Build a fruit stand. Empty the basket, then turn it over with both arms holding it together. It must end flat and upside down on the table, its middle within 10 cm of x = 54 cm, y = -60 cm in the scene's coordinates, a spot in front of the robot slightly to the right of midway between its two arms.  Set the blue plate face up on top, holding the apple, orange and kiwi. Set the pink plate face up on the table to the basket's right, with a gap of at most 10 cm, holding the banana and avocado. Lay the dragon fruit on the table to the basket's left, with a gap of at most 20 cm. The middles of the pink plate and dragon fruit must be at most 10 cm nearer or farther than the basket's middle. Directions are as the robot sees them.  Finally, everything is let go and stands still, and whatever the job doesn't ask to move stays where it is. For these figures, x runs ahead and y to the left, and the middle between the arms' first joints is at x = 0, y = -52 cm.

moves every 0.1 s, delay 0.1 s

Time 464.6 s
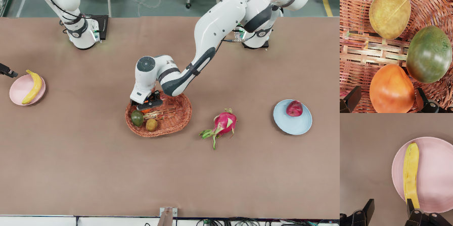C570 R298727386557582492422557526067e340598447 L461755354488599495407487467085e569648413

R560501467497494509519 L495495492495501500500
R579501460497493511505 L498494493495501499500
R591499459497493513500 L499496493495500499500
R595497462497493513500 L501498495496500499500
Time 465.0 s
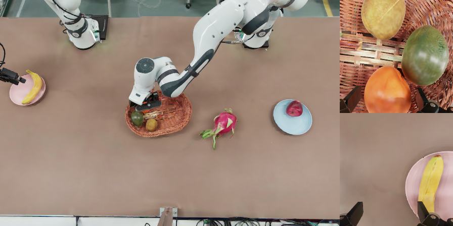C570 R316729372552585494416552516085e346597447 L459754353487599494407485467085e568650414

R593496466497494513500 L501499496497500499500
R591496470497494512500 L502499497498500499460
R589497472497494512500 L502499498498499500460
R589498474497494512500 L502499499499499500460
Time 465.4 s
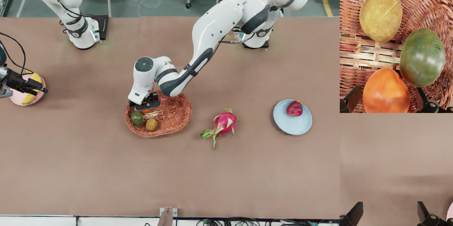C570 R345728359542591497410542506085e355595449 L459754352487599491406485469069e567650414

R589499475497494512500 L502499500500499500460
R589499477497494512500 L502499502500499500460
R588500479497493512500 L503499502500499500460
R586502481498492513500 L502491502500499500460
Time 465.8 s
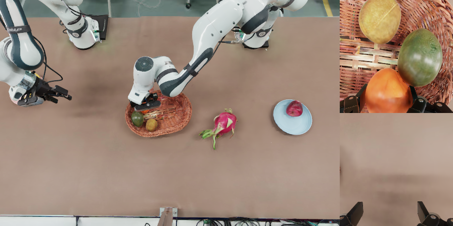C570 R374728350534594497406534498085e362595448 L459754352487599490406485468063e567650414

R586503480498492513500 L502483502
R588505477498491513500 L503461503
R590507475498491513500 L504442504
R592508475499490512500 L507426506
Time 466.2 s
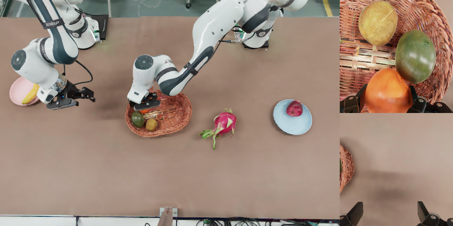C570 R402727346522597498403522487085e368596444 L458747350486598488407483468063e568646415

R594509475499490512500 L509417508503500498490
R596510476499489512500 L534432508504500498490
R596510477500489513500 L557450506505501498490
R597509478501488513500 L582476505507501498490
